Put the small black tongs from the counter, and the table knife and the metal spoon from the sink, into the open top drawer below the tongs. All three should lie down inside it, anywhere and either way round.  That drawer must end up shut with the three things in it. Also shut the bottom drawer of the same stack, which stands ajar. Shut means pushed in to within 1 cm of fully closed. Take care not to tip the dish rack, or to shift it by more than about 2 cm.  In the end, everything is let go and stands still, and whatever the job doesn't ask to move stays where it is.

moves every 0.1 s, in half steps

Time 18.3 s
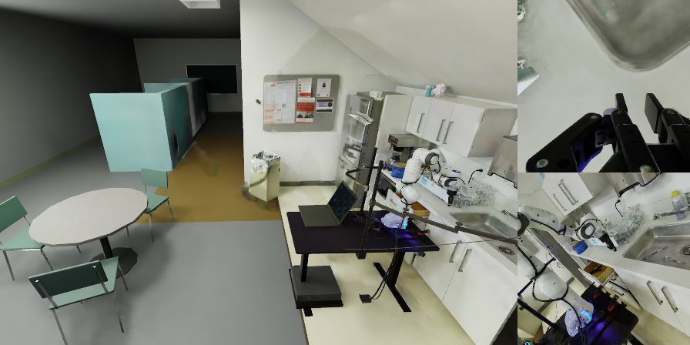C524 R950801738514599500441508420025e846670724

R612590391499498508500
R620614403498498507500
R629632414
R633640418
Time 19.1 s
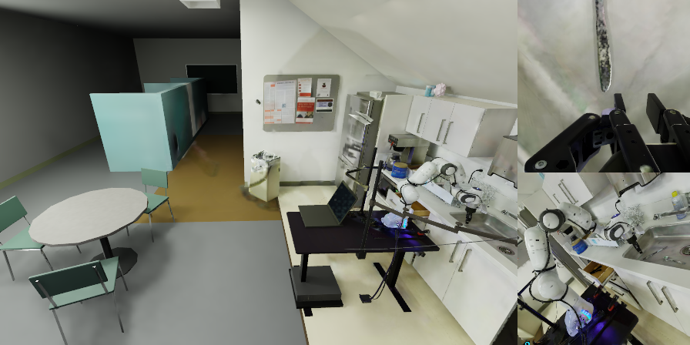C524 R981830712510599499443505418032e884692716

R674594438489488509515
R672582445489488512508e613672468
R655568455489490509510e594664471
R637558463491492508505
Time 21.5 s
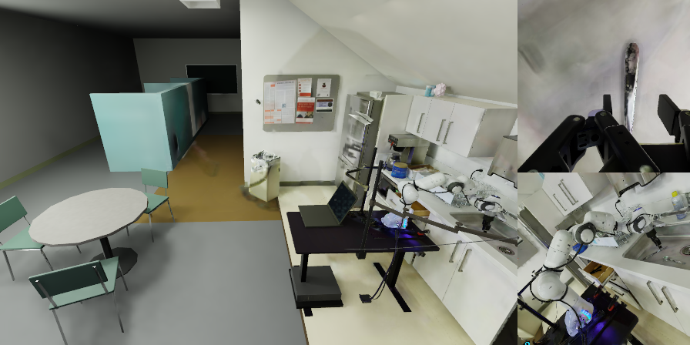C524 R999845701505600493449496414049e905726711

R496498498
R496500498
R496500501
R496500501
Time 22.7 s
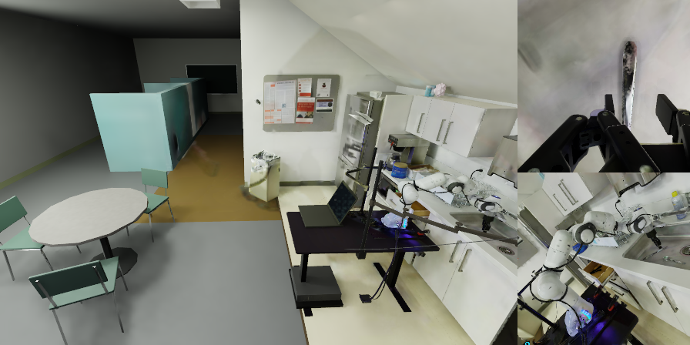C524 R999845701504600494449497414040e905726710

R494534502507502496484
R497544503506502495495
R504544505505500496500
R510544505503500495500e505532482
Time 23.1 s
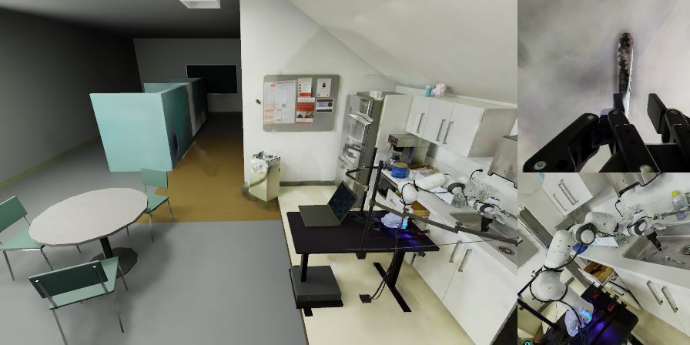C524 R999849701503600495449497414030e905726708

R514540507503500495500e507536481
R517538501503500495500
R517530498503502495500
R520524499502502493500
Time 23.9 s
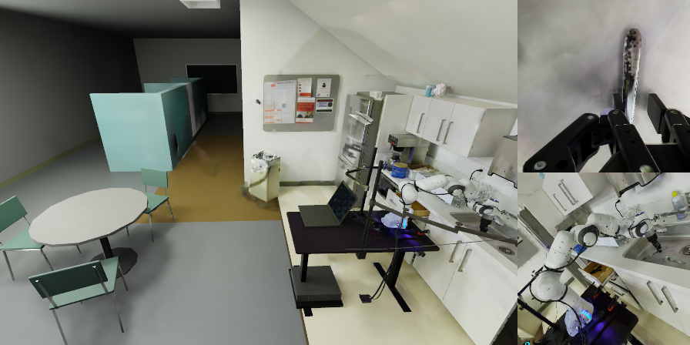C524 R999853701504600496449499414030e905729706

R518514500
R516512500
R510510499
R506510500
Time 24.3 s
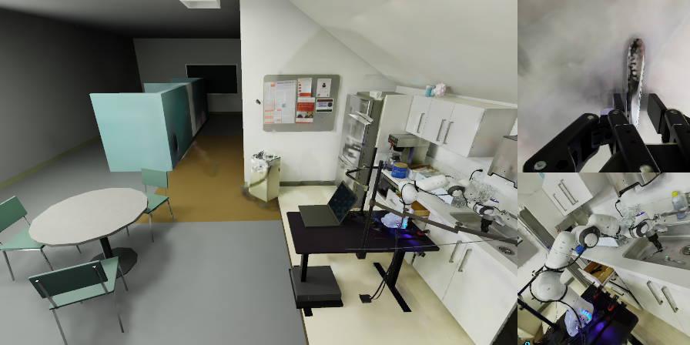C524 R999853701506600497448500414030e905730706

R500510500
R497510503
R496510501
R494510502
R494510502
R494510502
R494510502
R494510502
R494510502
R494508502
R494504502
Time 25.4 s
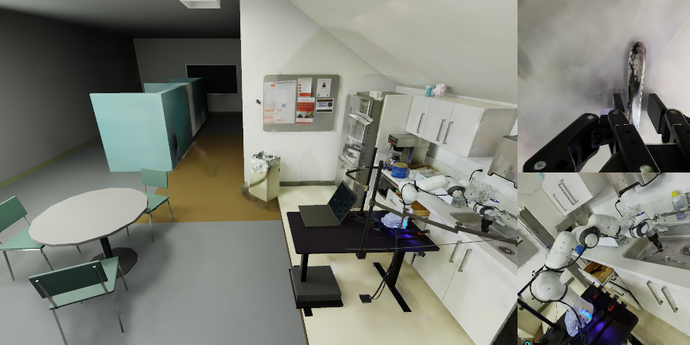C524 R999853701506600497448500414030e905731706

R494504502498500501470
R494506502498500501470
R493506501498500501474
R490506495500500503483
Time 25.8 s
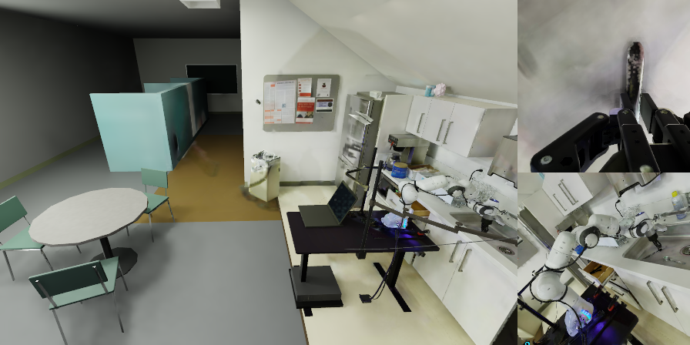C524 R999853702507600497448501414016e905731706

R490506495500500503484
R490506495500500503484
R490506495
R490506495
R490506495
R490506495
R490506495
R490506495
R490506495
R490506495
R490506495
R490506495
R490506495
R490506495
R490506495
R490506495
R490506495
R490506495
R490506495
R490492495
R489478494
R468456496497506500490
R448432498493514495490
R406418499489526488490
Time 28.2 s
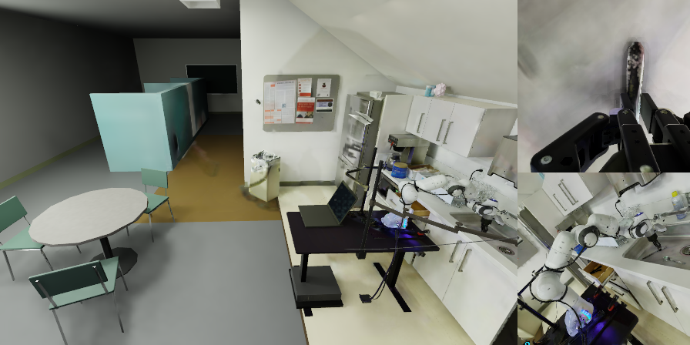C524 R999852703510599496445502417016e904727707

R367408499483538483490
R346388494485540486490
R335368493489538491490e391302539
R354342484499530498490
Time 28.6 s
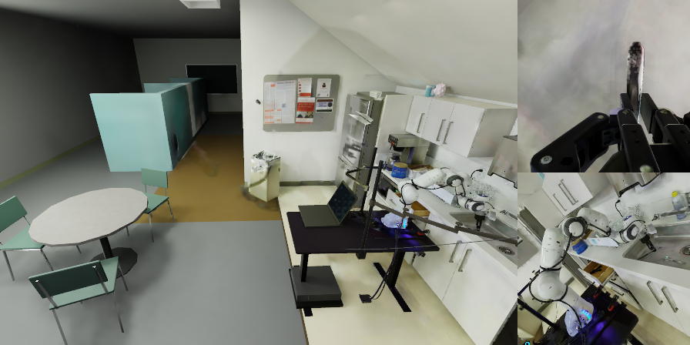C524 R999843704516598488431503427016e897709711

R373324476505522503490
R398316472509514508490
R410318475512512511490
R411328495516508512490
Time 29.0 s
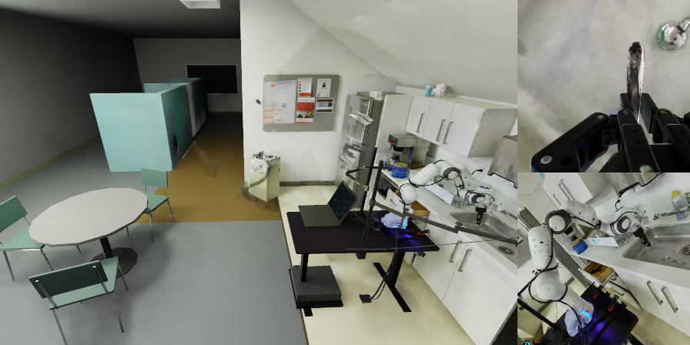C524 R993820700515598490425505434016e885692710

R408336514517506514490
R387364553516516512490
R371388583514528509490
R352430616511536509490
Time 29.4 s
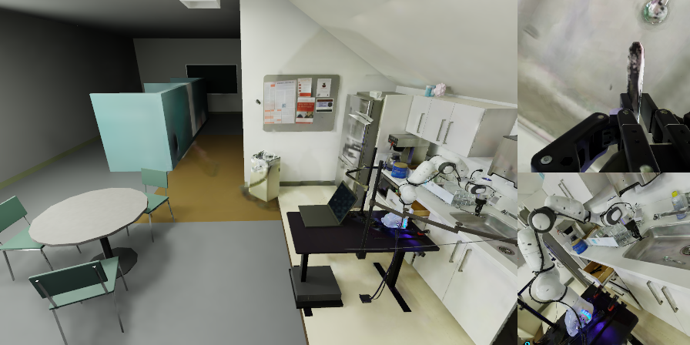C524 R985802707512599497419508442016e873682712

R339462635508542509490
R333486643507544508490
R334496642504544505490
R341498634504546502490
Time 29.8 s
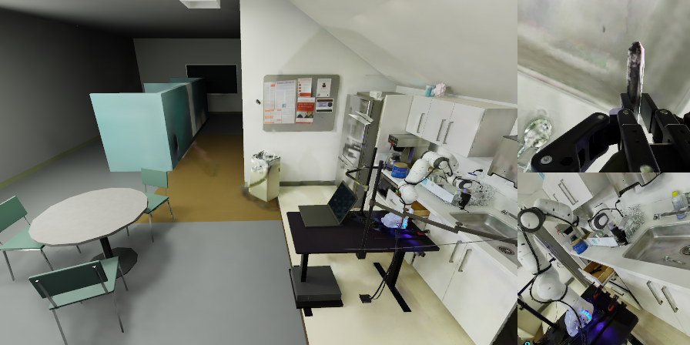C524 R967802731507600498409506460016e862676720

R344498628504546499490
R348498624504546499490
R353498620504546499490
R354498619502546499490
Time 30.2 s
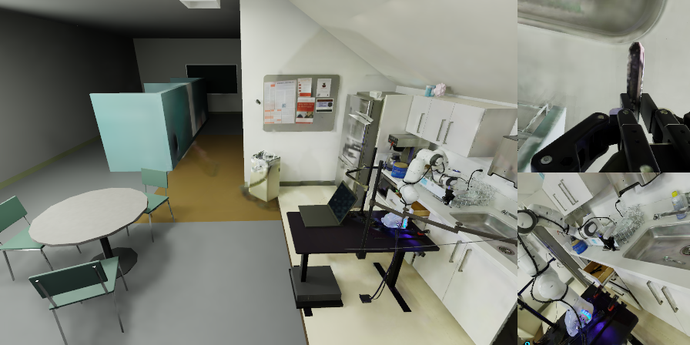C524 R950805755506600500402506480016e853672726

R359500615502546499490
R360502614502546499490
R363504611502546499490
R362512604502548499490
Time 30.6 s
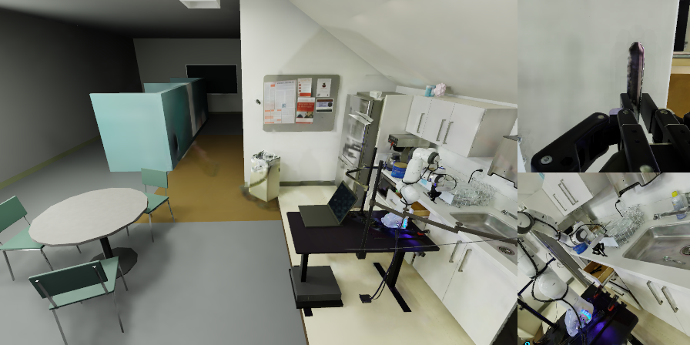C524 R932807778506600500400506502016e847671731

R362520597502548499490
R364530579502538499490
R369538563500528497490
R388540539497520497490
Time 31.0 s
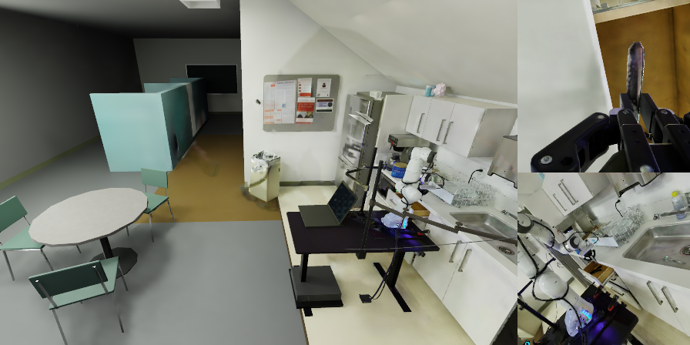C524 R912812797505600502402505519016e844671735

R406542523496514498490
R433534502496510498490
R455528491496508498490
R476516478496506498490
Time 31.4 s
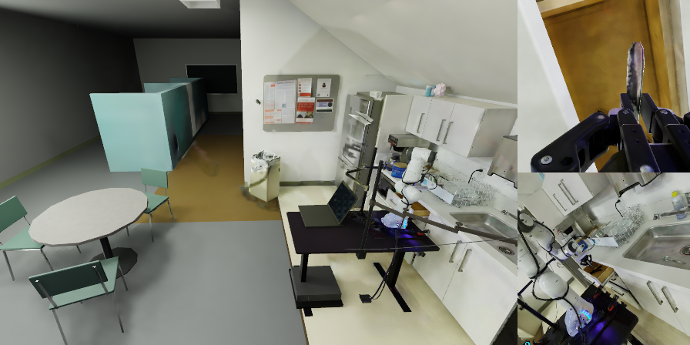C524 R902817803505600502403505523016e846672737

R486508472496504498490
R492502470
R494500468495502497490
R495500467495502497490
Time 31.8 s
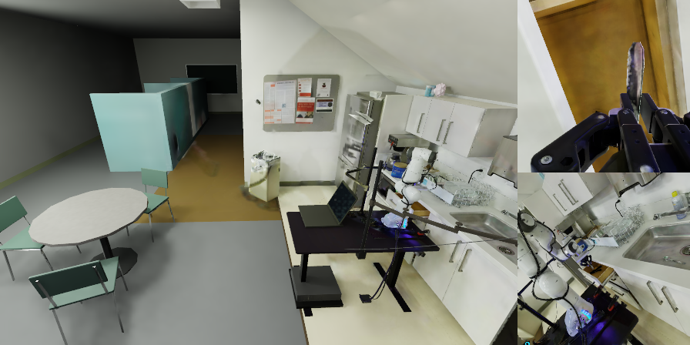C524 R902818803505600502403504524016e846672737

R495500467495502497490
R496498469
R500494473
R503492479
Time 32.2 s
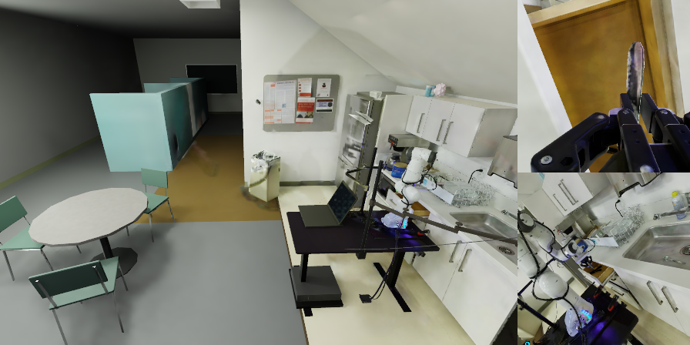C524 R901819800505600500403505524016e845672737

R505492488
R503494495
hold
hold
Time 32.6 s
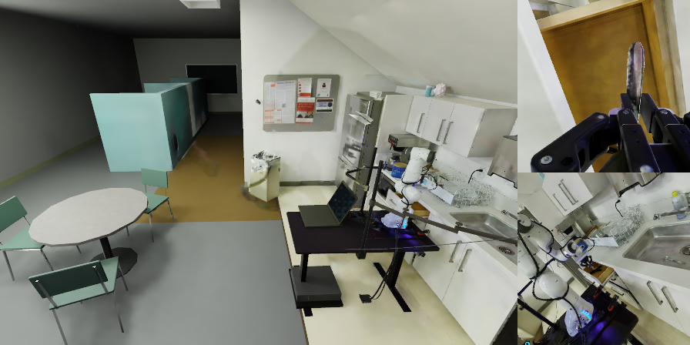C524 R901818799507600500403507524016e843671736

R500504503
R498504504
R498504504
R498504504
R498504504
R498504504
R498504504
R500504503
hold
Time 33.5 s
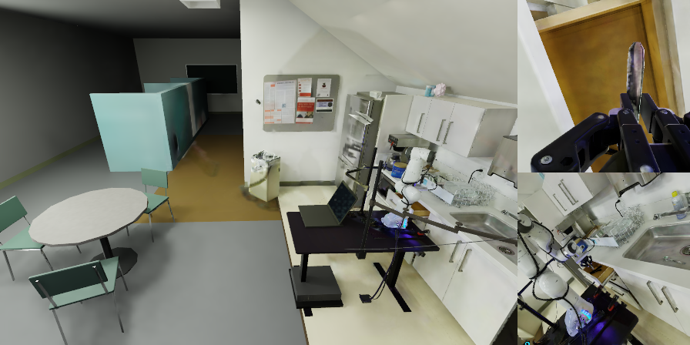C524 R901818798507600500403506524016e843671736

hold
R503498503
R503498503
R503498503
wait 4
R500512500
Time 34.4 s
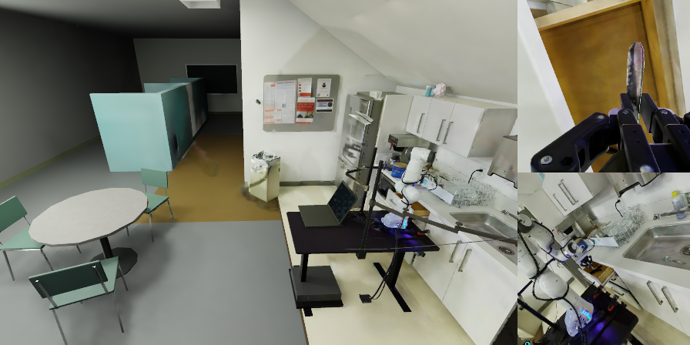C524 R901818799506600500403506524016e844671736

R500524500
R501552502502500499490
R503574503502502499490
R502592506503506500490
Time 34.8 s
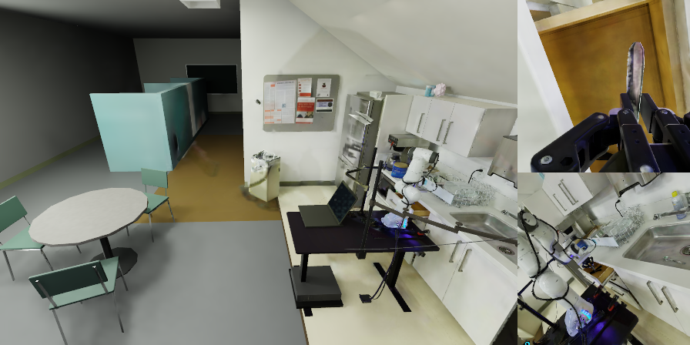C524 R902824798509600499403509524016e851673737

R501602510503508500490
R505592512502530499490
R511580512500550497490
R516566512499564496490
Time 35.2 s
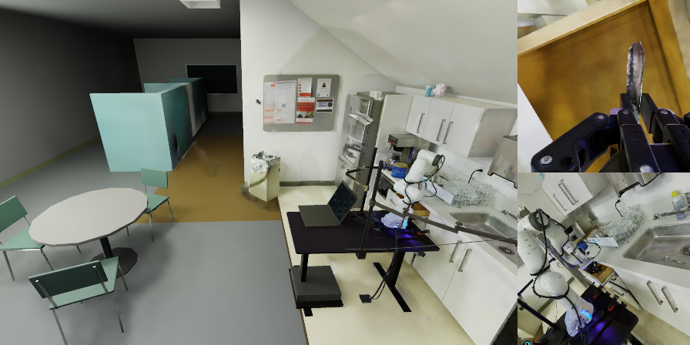C524 R903837797509600497409510540016e864680743

R522558513498570494490
R522552513498566494490
R521552509496560495490
R520552504493550495490
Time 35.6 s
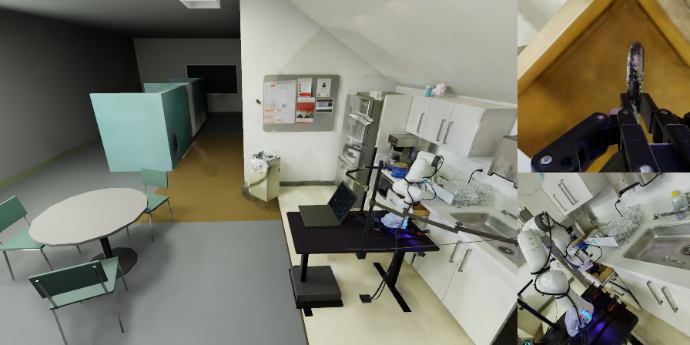C524 R906845798510599493427512568016e868685750

R517554501492544497490
R516554500490540495490
R514556498490538495490
R513546499492532497490
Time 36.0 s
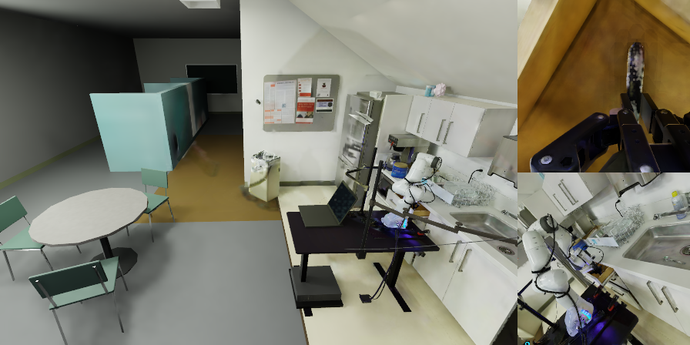C524 R908853797509599489443514581016e872691756

R510536499492524497490
R508520501493516498490
R506508500493510498490
R503500500494504500517
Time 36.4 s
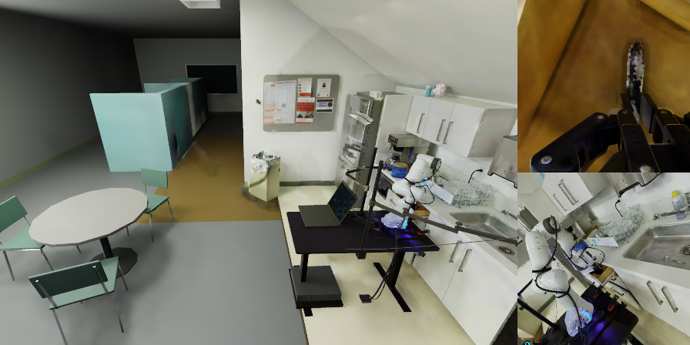C524 R909857797509599487450516585016e874694759

R500496500494502500517
R497496500496502498517
R496496498496502501508
R494496500
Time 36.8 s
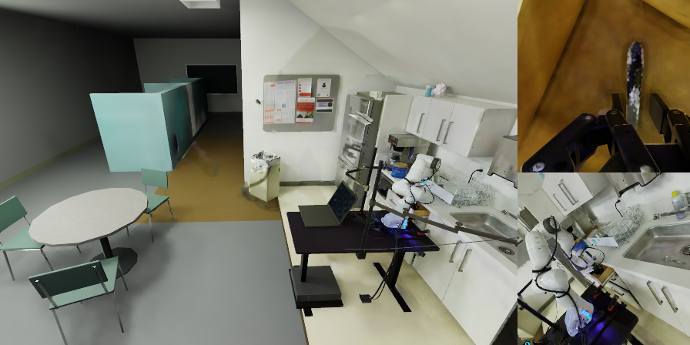C524 R909857797509599486451517585033e874695759

R497496500
R497496500
R499496498
R499496498
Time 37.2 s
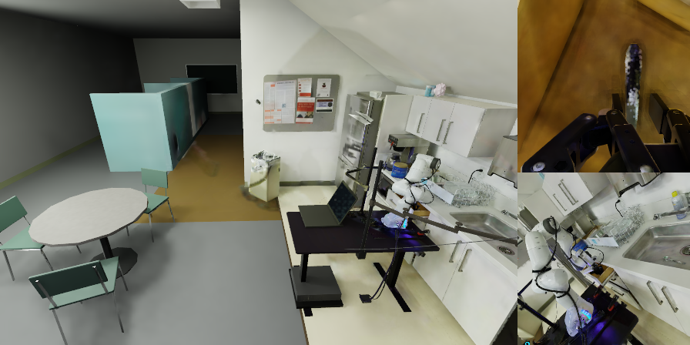C524 R909857797508598485451518585033e873695760

R499496498
R499496498
R499496498
R499496498
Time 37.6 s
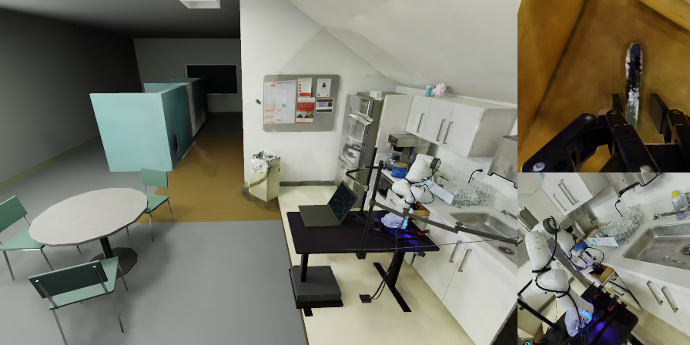C524 R909857797508598485450518585033e873694760

hold
hold
hold
hold
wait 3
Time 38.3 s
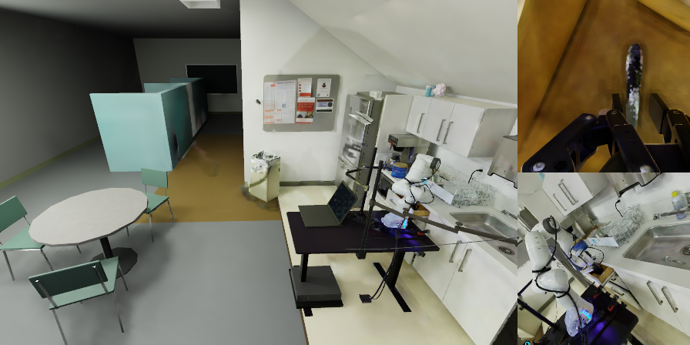C524 R909857797508598485450517585033e873694759

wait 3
R498486501
R498474501
R493434501
R489400496
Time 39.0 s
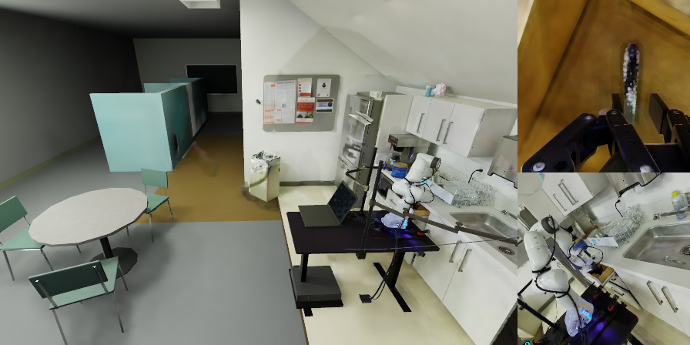C524 R908853798507599485450517585033e871691756

R485366492
R483344483
R491344441
R498354403499496496500
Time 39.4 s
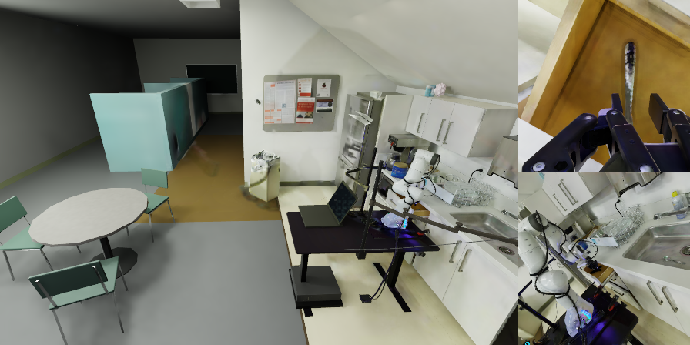C524 R907833796507599485450516585033e859679746

R511372363
R518386344500496497500
R528402335502494499500
R538412334503492497500
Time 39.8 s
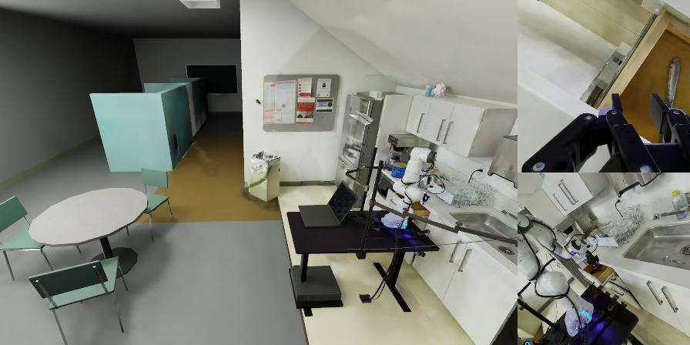C524 R911817774507599485448517584033e842670732

R554430336504484499500
R564444339504478499500
R577464345506474500500
R588480349507472502500
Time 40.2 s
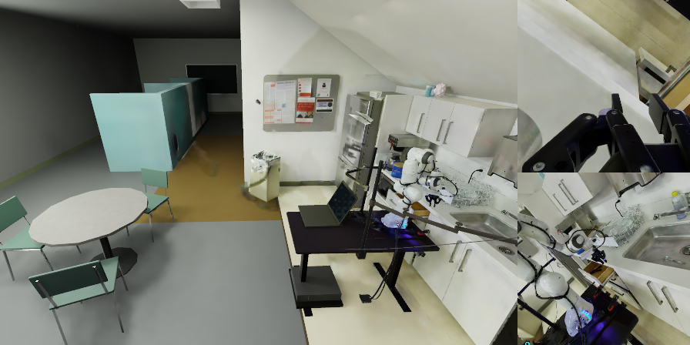C524 R920809748507599487439515578033e832668723

R599492355507470502500
R611498356507470499500
R620502358507470499500
R629508356504470499500
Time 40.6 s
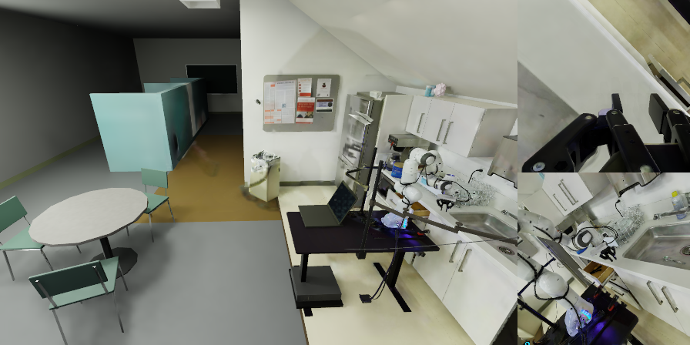C524 R931807725507599493428510569033e836668719

R634512352503470500500
R638514348503470500500
R637516344501470502500
R637516338500470503500
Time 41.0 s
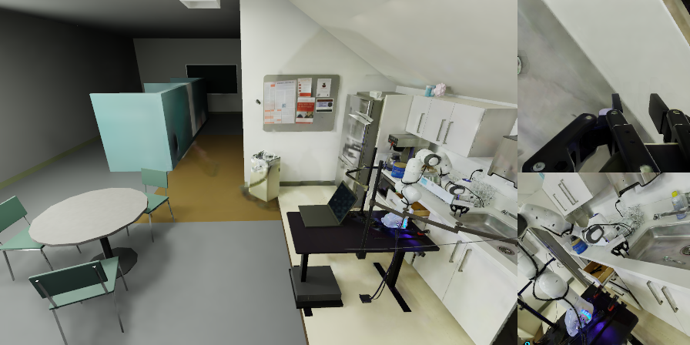C524 R946806704508600498418508557033e848671718

R636526339498470504500
R638536342498468504500
R642564352500466506500
R643588362500464506500
